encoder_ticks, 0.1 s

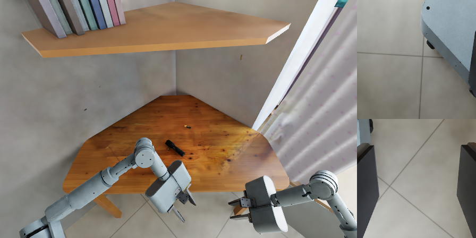R joints 142 -61 -106 -105 61 96 -55, 456 -213 98, 4 50 -86, 100 -9 -1, 41. L joints -149 -95 146 -93 -51 95 63, 453 -28 128, -37 -44 -82, -76 65 -1, 62. Base. Head 0 46. Camera 299 1 776, 69 0 -72, 0 -100 0
3669,1352,838,859,2746,3141,1420,41,357,969,3707,987,1465,3131,2761,62,0,0,2048,2048,2571

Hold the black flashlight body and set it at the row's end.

3669,1352,838,859,2746,3141,1420,40,357,969,3707,987,1465,3131,2760,61,10,2,2048,2048,2571
